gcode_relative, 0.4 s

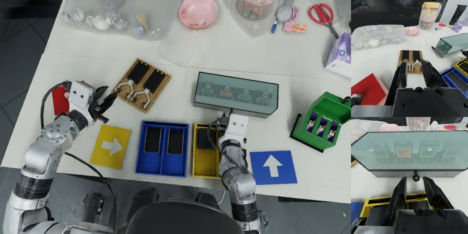R 354 -110 46, 91 -2 -42, -2 -100 0, 32. L 335 228 148, 87 -35 -35, -37 -93 1, 27. Camera 94 17 692, 34 5 -94, 15 -99 0

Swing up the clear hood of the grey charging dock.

T1 G91 G1 X6.1 Y-0.2 Z-4.3 A0.3 B-0.6 C-0.3 S31.7
T2 G91 G1 X0.0 Y0.0 Z0.0 A0.0 B0.0 C0.0 S27.5
